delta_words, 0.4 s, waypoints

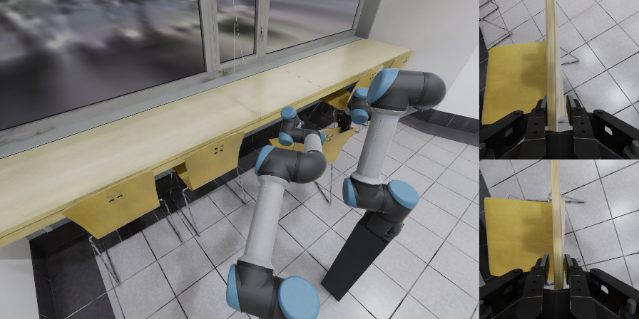R 624 858 1211, -4 97 24, 29 24 -93, 20. L 376 888 1147, 45 84 31, 19 25 -95, 23. Camera 941, 0 68 74, 100 0 0

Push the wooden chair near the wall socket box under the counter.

R left 10 away 40 tipaway 2 ccw 1 tipright 2 open 1 L left 15 up 20 away 15 tipleft 1 open 38
